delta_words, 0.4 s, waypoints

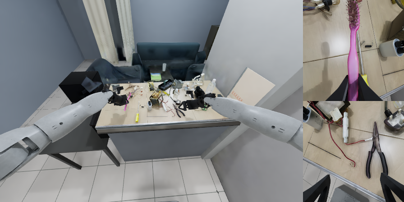R 239 581 526, -51 75 41, 84 35 40, 73. L -194 579 573, 38 79 49, 92 -36 -13, 12. Base. Head -3 45. Camera 704, 0 70 71, 100 0 0

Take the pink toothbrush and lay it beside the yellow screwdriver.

R left 1 down 33 away 5 tipnear 1 tipright 10 open 1 L right 8 down 51 near 8 tipnear 4 ccw 1 tipleft 10 close 12 B500500500
